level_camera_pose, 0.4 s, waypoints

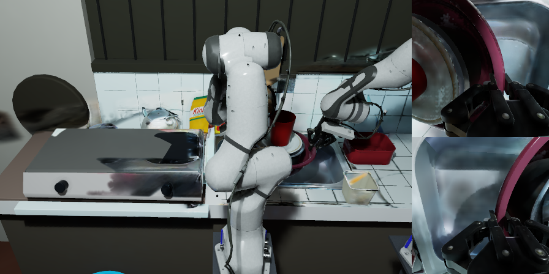R 469 881 1330, -31 95 7, -95 -31 3, 19. L 160 878 1332, 30 95 2, -95 30 1, 20. Camera 1057, 0 53 85, 100 0 0
R617720582469595507405469503019 L540720583530595502405530501020

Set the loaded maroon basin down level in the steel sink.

R616733587468594508406467503000 L539733589528596506404528502000
